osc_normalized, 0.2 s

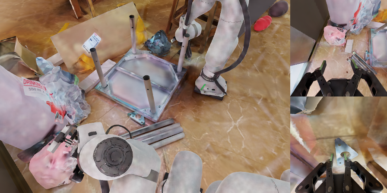R 223 -607 13, -18 7 -98, -36 -93 0, 35. L 351 441 412, 50 0 -87, 0 -100 0, 85. Camera 100 490 1024, 22 -50 -84, -92 -40 0

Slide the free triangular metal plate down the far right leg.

[0.002, 0.002, 0.022, 0.002, -0.008, -0.009, 0.19, 0.000, 0.000, 0.000, 0.000, 0.000, 0.000, -1.00]
